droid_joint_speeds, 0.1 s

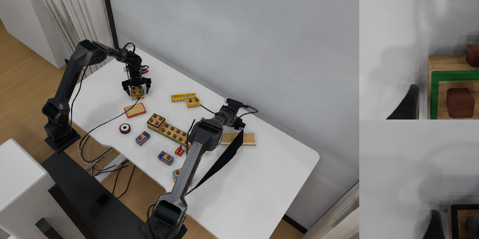R joints 11 151 -114 3 25 -3, 581 -163 19, 49 13 -86, 24 -97 -1, 54. L joints 1 134 -86 1 44 -51, 425 313 20, 1 0 -100, 77 -63 1, 85. Camera -242 -561 1182, 46 40 -79, 66 -75 0

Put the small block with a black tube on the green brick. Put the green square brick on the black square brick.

[0.00, 0.00, -0.01, -0.01, 0.00, 0.00, 0.47, -0.01, 0.01, 0.01, 0.00, 0.00, -0.01, 0.15]
